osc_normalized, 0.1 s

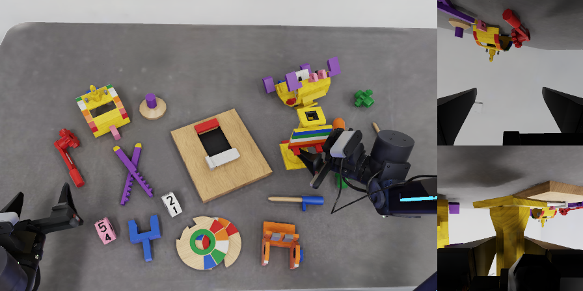R 378 -192 83, 57 77 -28, -80 60 2, 33. L 238 313 122, 97 10 -22, -14 97 -19, 87. Camera 8 -2 700, 51 -2 -86, 0 -100 2

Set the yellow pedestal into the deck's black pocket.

[0.000, 0.000, 0.000, 0.000, 0.000, 0.000, 1.00, 0.000, 0.000, 0.000, 0.000, 0.000, 0.000, -1.00]
